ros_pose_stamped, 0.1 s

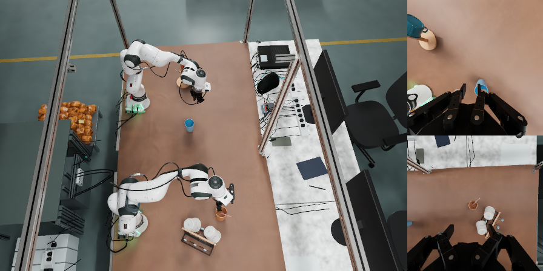R 572 -524 492, 11 2 -99, -2 -100 -2, 89. L 477 338 272, -9 3 -100, 67 -73 -8, 34. Camera 449 -1000 2271, 3 46 -89, 100 -6 0
right_pose: {position: {x: 0.5720, y: -0.5242, z: 0.4921}, orientation: {x: -0.998, y: 0.010, z: -0.055, w: 0.008}}
right_gripper: {position: 0.0894}
left_pose: {position: {x: 0.4767, y: 0.3376, z: 0.2721}, orientation: {x: -0.931, y: -0.363, z: 0.039, w: 0.029}}
left_gripper: {position: 0.0337}

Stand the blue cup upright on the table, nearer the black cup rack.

left_pose: {position: {x: 0.4687, y: 0.3103, z: 0.2436}, orientation: {x: -0.905, y: -0.423, z: 0.038, w: 0.022}}
left_gripper: {position: 0.0340}
